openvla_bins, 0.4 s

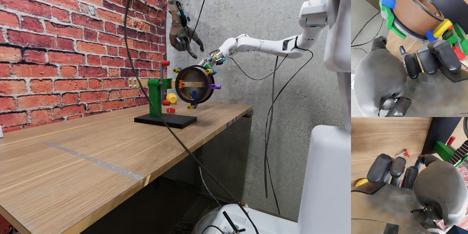R 118 -225 1157, -23 92 -33, 59 -14 -79, 0, tips -52 -162 219, -56 -166 222, -30 -140 134, -6 -137 139, 10 -146 127. L 104 -293 912, 60 80 1, -49 36 79, 39, tips -62 146 219, -61 196 219, -28 153 120, -7 157 116, 12 161 110. Camera 242, 0 -98 -22

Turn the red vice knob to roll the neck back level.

128 128 128 128 128 128 0 128 128 128 128 128 128 128 128 128 128 128 128 128 128 128 113 127 124 129 95 83 112 128 128 128 128 128 128 128 128 128 128 128 128 128 128 128
